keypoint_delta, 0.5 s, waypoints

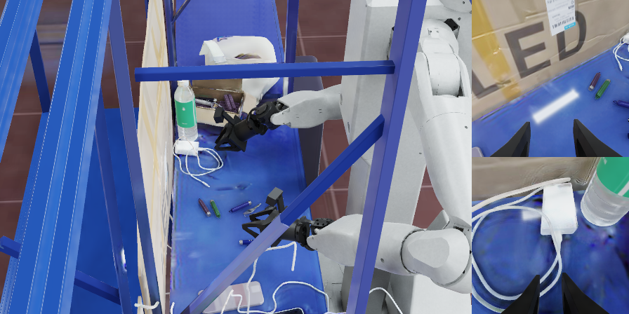R -52 1516 1709, -73 67 15, 15 -6 99, 19. L 36 1418 1300, -84 29 45, 50 14 85, 37. Camera 1564, 0 68 74, 100 0 0

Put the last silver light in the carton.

R488508512500499487500501497 L500500501502501503497500495
